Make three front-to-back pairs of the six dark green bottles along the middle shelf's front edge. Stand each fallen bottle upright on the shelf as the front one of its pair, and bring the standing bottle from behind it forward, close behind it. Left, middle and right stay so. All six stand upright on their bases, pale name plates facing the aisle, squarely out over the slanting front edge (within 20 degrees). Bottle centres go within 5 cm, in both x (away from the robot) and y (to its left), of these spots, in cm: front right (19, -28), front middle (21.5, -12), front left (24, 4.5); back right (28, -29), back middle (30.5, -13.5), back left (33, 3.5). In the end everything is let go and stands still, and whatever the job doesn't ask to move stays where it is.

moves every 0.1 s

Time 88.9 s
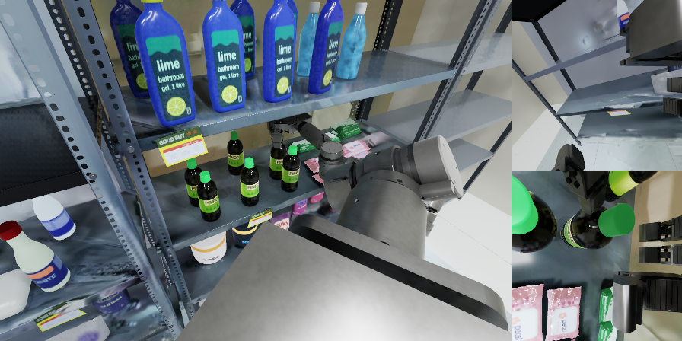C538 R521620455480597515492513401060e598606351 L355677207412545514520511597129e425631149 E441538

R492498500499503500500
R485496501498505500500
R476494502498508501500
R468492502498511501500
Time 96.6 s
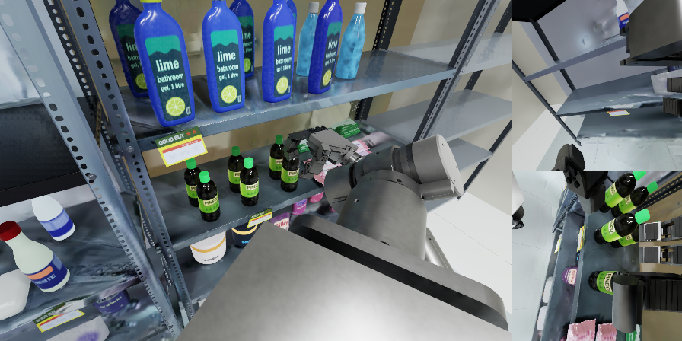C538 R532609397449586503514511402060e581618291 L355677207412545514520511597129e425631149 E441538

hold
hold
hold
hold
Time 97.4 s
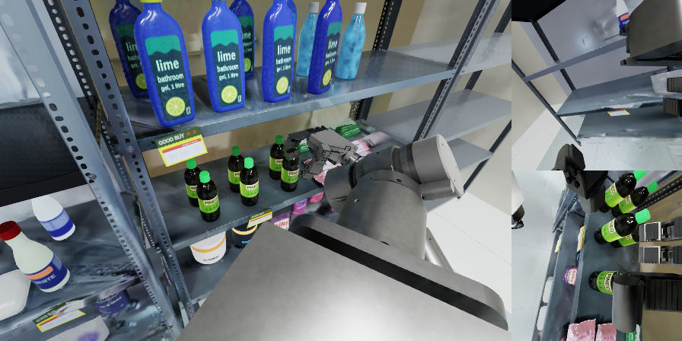C538 R532610397449586503514511402060e581618291 L355677207412545514520511597129e425631149 E441538

hold
hold
hold
hold
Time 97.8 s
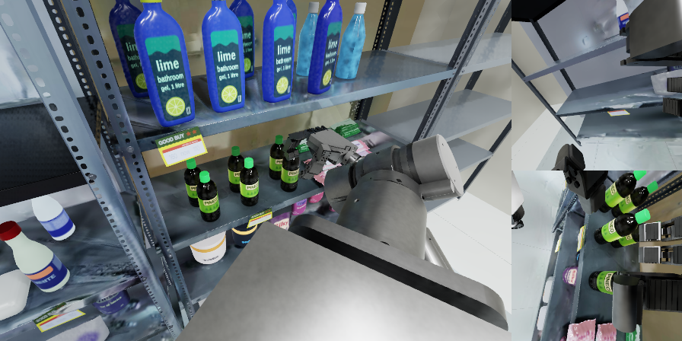C538 R532610397449586503514511402060e581618291 L355677207412545514520511597129e425631149 E441538

done
